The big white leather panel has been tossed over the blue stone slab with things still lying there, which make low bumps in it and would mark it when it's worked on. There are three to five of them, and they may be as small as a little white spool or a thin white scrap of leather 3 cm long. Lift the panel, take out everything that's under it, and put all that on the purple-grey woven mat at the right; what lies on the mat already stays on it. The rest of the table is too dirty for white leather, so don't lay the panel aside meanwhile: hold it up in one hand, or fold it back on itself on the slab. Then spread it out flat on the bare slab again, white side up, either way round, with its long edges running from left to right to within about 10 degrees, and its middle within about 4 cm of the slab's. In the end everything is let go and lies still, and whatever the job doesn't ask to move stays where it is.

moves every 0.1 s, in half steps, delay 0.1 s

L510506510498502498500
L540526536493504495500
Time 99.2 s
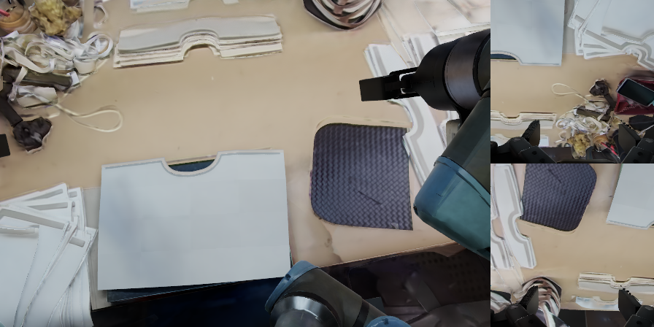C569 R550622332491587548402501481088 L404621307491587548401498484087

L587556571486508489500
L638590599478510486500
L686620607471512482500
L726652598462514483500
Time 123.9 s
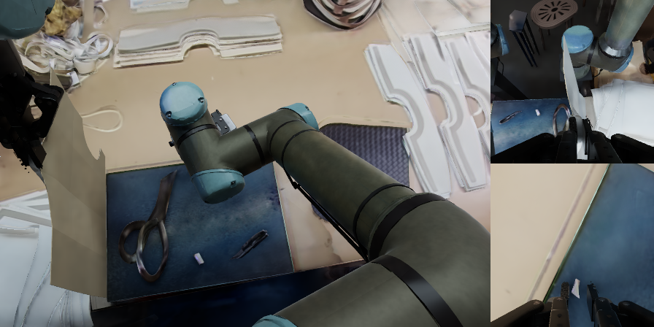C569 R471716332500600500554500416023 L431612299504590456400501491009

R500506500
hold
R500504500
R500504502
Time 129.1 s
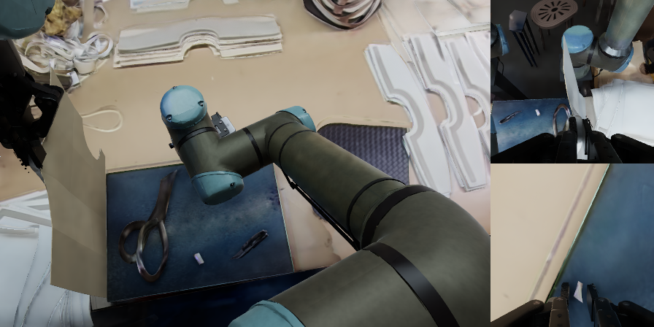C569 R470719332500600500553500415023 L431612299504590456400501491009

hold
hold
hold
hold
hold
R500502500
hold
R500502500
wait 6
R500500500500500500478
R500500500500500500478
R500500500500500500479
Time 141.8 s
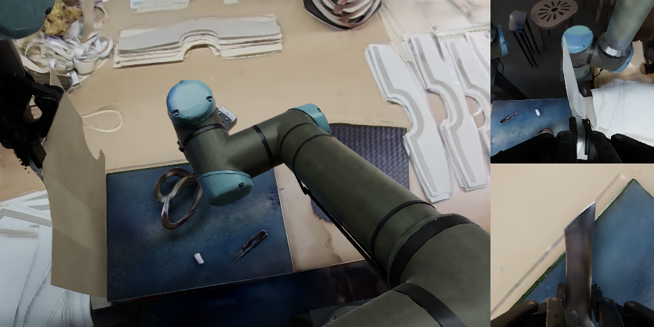C569 R479712332500600499572500430031 L431612299504590456400501491009

R721494569500608500490
R729496548500610500490
R729498528500612498490
R723498504500610498490
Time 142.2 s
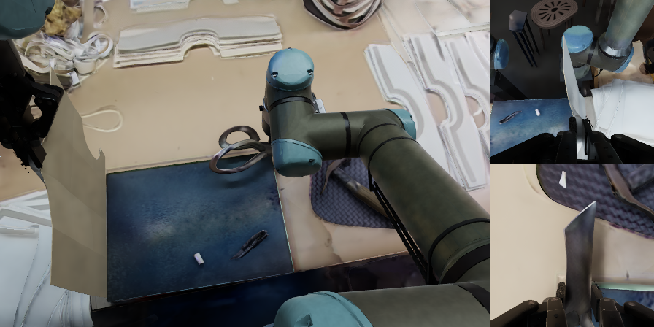C569 R519711344500600499511499401031 L431612299504590456400501491009

R710498486500606498490
R695500469502600500490
R675502457502594500490
R649502450502584500490
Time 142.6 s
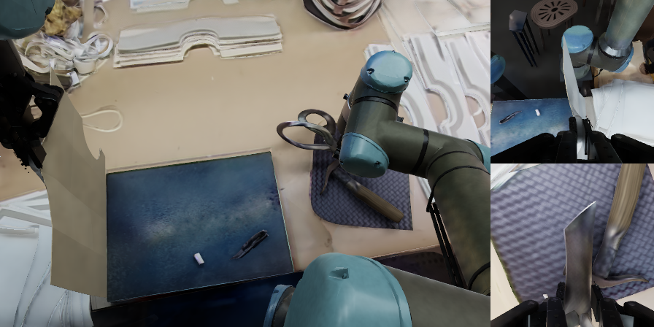C569 R557711341500600500448500415031 L431612299504590456400501491009

R623502449500574500490
R598502453500560500490
R572502462500544500490
R543502475500526500490
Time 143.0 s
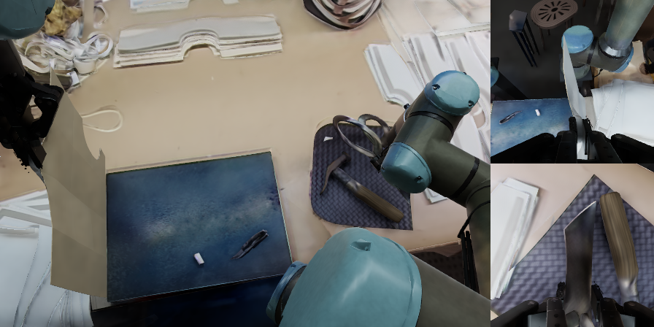C569 R579711332500600500416500446031 L431612299504590456400501491009

R518500489500512500490
R505500497
hold
hold
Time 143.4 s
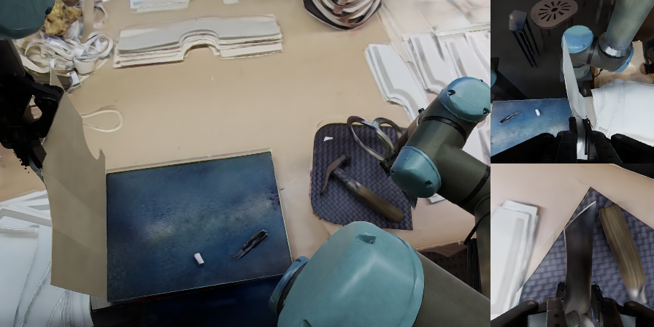C569 R582711330500600500412500453031 L431612299504590456400501491009

hold
R500512498
R500524500
R500534500
R500534500
R498524498
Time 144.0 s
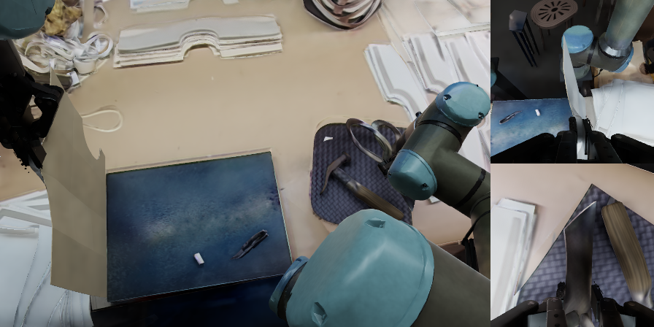C569 R582715330500600500411500453031 L431612299504590456400501491009

R500524500
R500526500
R500534500
R498532500
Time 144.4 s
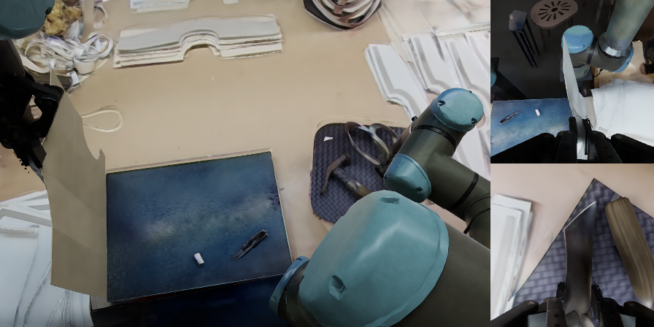C569 R582720330500600500411500453031 L431612299504590456400501491009

R498526500
R500514500
R500504500
R500500500500500500518
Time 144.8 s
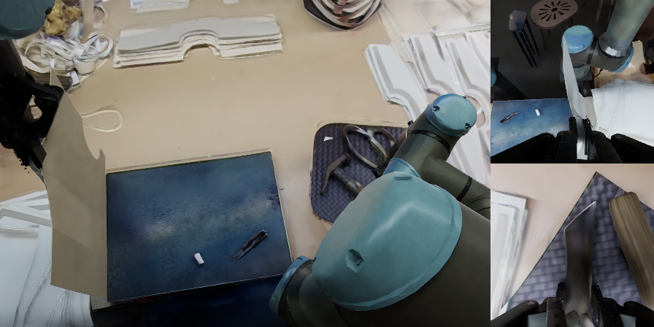C569 R582724330500600500411500454031 L431612299504590456400501491009

R500500500500500500518
R500502500500500500518
R500502500500500500511
hold
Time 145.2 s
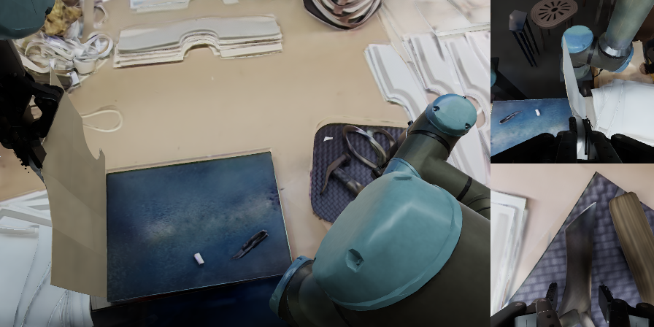C569 R582724330500600500411500454049 L431612299504590456400501491009

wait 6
R500476500
R500454500
R500434500500500500493
R500436500500500500493
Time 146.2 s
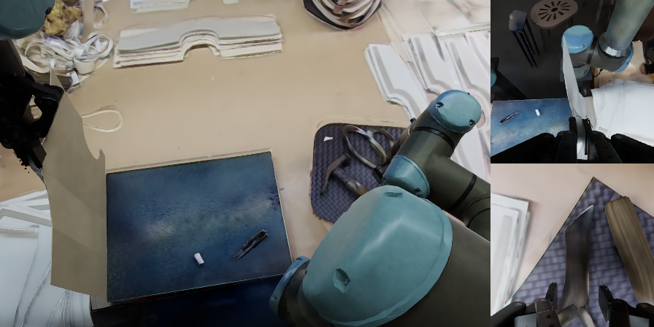C569 R582719330500600500411499454049 L431612299504590456400501491009

R502458502500500498493
R502482502
hold
hold
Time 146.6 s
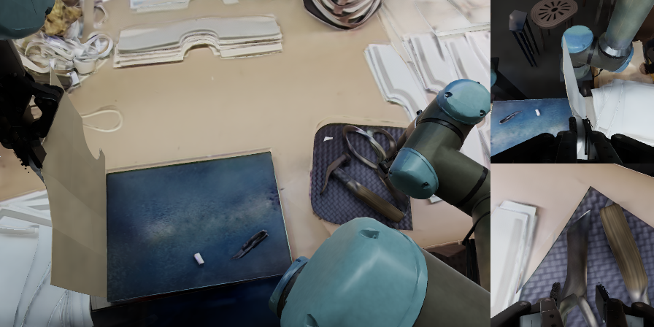C569 R582713330500600500411500454042 L431612299504590456400501491009

hold
R489498502500494500500
R459496503500480500500
R414496503500458500500
R369494494500436500500
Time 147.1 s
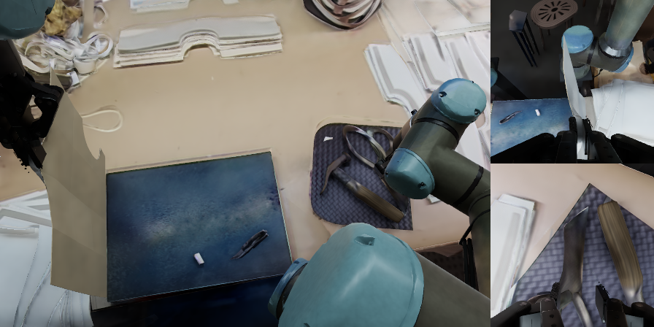C569 R580713331500600500413500450042 L431612299504590456400501491009

R337494482500418500500
R315494464500406500500
R303496443500398502500
R305496421500392502500
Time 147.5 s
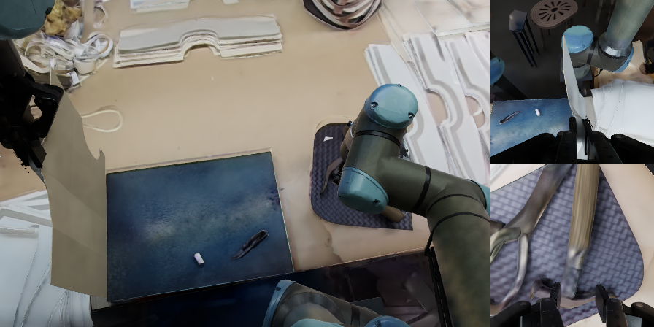C569 R548712327500600500453500412042 L431612299504590456400501491009

R315498401500390500500
R334500386500392500500
R359502381500398500500
R387502384500408500500
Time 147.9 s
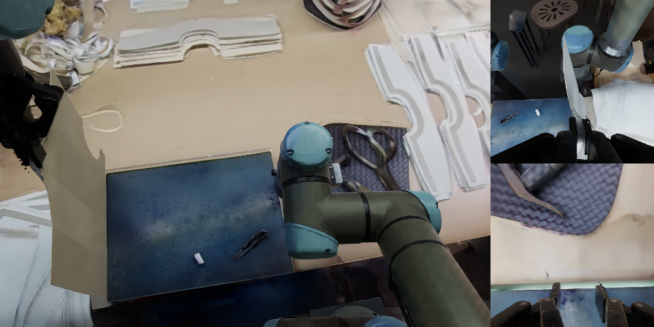C569 R516712309500600500519500402042 L431612299504590456400501491009

R414502395500422500500
R440502416500442500500
R465502447500464500500
R486502477500484500500
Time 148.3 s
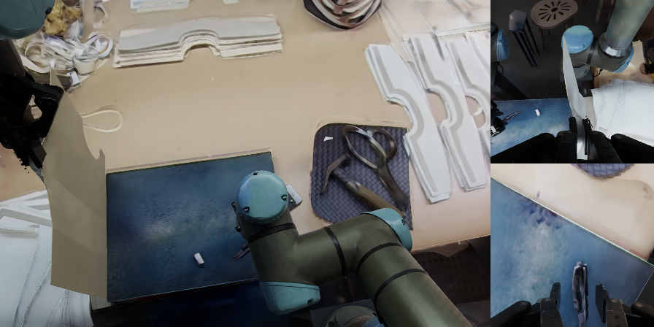C569 R501712291500600500561500421042 L431612299504590456400501491009

R497500493
hold
hold
hold
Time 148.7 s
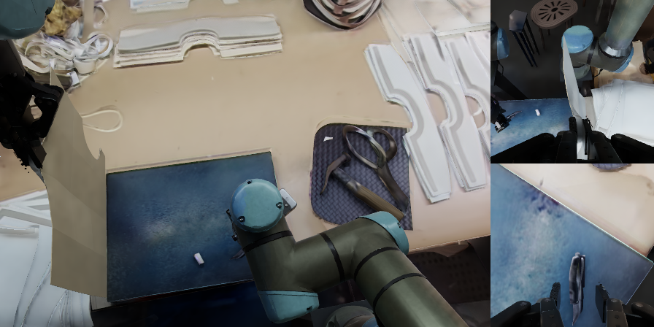C569 R500712289500600500564500423042 L431612299504590456400501491009

hold
R500510500
R500520500
R500526502
R500524500
R500522500
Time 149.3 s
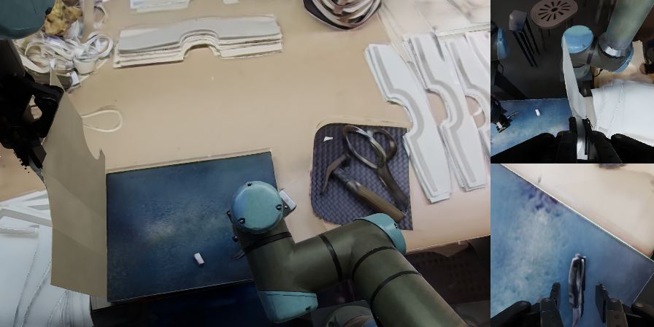C569 R500715289500600500564500423042 L431612299504590456400501491009

R500520500
R500518502
R500510502
R500504500
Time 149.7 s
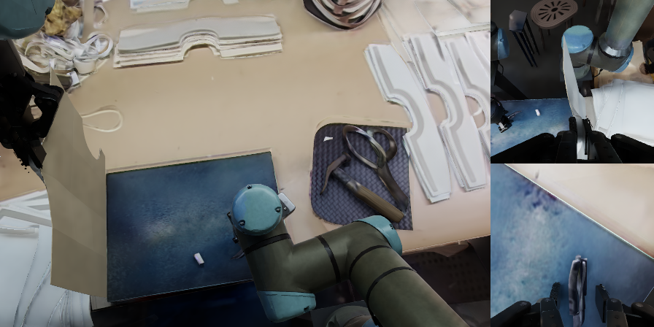C569 R500719289500600500564500423042 L431612299504590456400501491009

R500500500
R500500500500500500460
R500500500500500500460
R500500500500500500460
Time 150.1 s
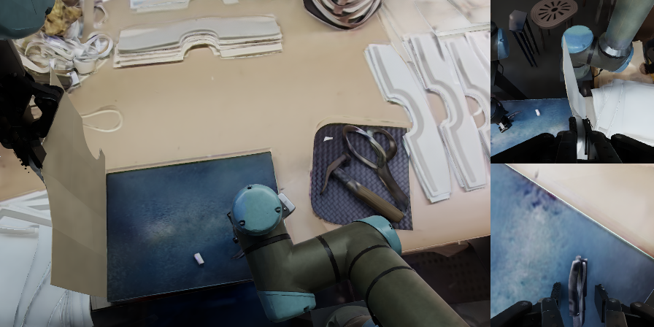C569 R500719289500600500564500423032 L431612299504590456400501491009

R500500500500500500477
R500500500500500500484
R500500500500500500485
R500500500500500500485
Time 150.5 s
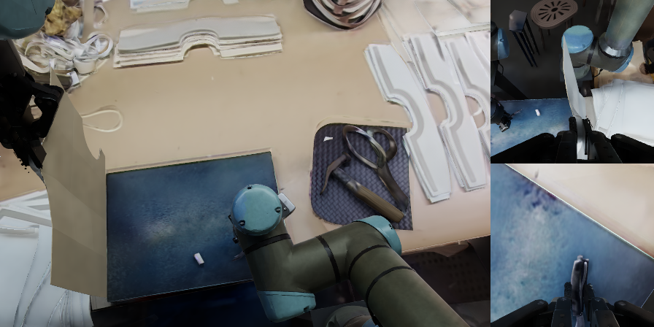C569 R500719289500600500564500423016 L431612299504590456400501491009

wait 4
R500476500
R500450500
R497454504
R498480502
hold
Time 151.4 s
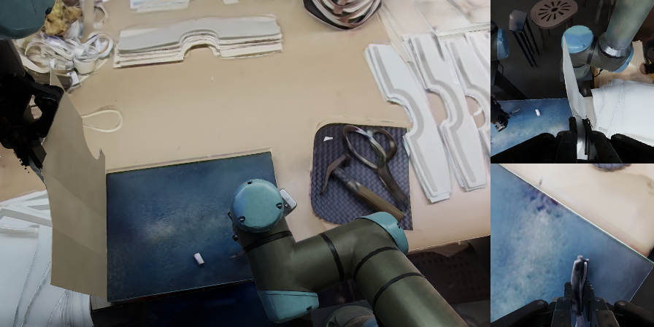C569 R500713289500600500564500423016 L431612299504590456400501491009

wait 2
R505500507500504500490
R522502522500512500490
R549504544500524500490
R574506560500536500490
R598508567500544500490
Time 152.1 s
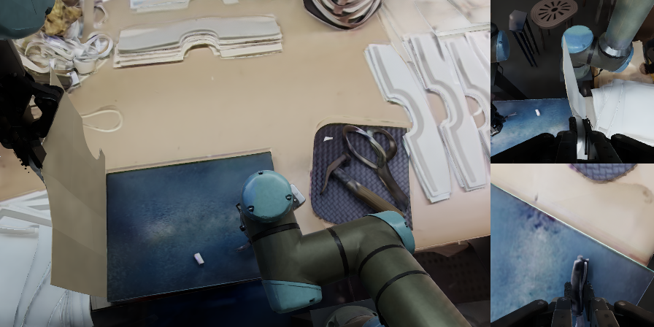C569 R503713293500600500559500419016 L431612299504590456400501491009

R618510566500550500490
R631510561500554500490
R639510550500556500490
R637510537500554500490
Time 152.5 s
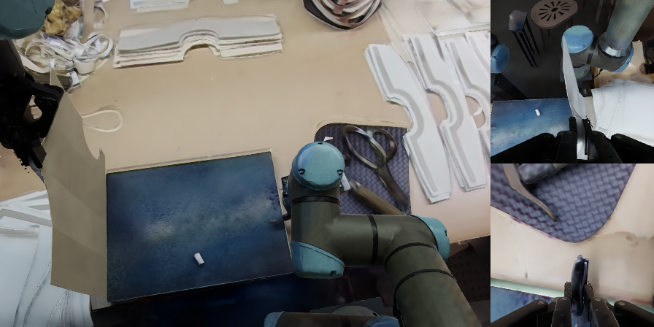C569 R526715306500600500528500404016 L431612299504590456400501491009

R630510524500550500490
R612508512500544500490
R587508504500534500490
R553506500500520500490
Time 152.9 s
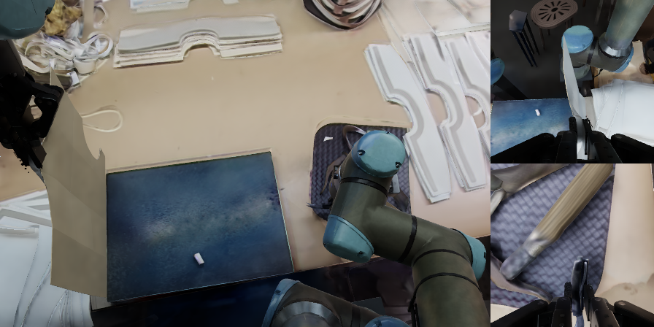C569 R549716310500600500498500400016 L431612299504590456400501491009

R523502498500508500490
R506500499
hold
hold
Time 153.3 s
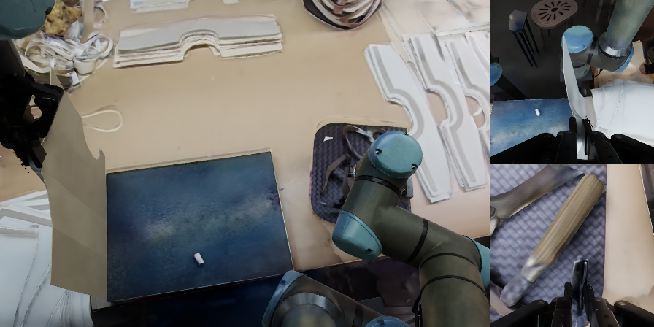C569 R553717310500600500491500400016 L431612299504590456400501491009

hold
R500512500
R500524500
R500534500
R500532500
R500526500
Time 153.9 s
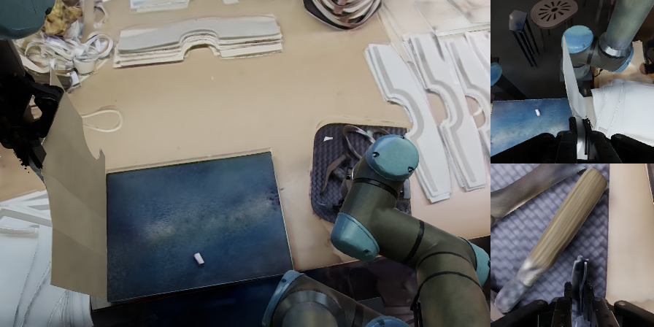C569 R554721310500600500491500400016 L431612299504590456400501491009

R500514500
R500506500
R500500500500500500523
R500500500500500500523
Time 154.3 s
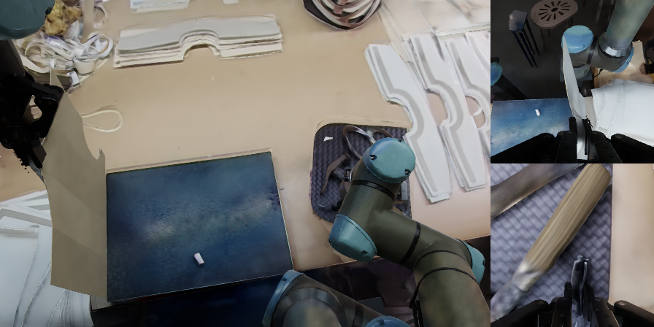C569 R554723310500600500491500400016 L431612299504590456400501491009

R500500498500500500523
R500500498500500500512
hold
hold
